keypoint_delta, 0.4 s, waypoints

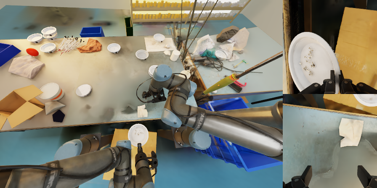R 108 575 228, 0 100 0, -98 0 -22, 87. L 23 726 -117, -6 91 42, 13 42 -90, 9. Camera 757, 5 91 40, 100 -5 0

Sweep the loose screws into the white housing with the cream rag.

R500500500504500501496500499 L458448490499489526501494508
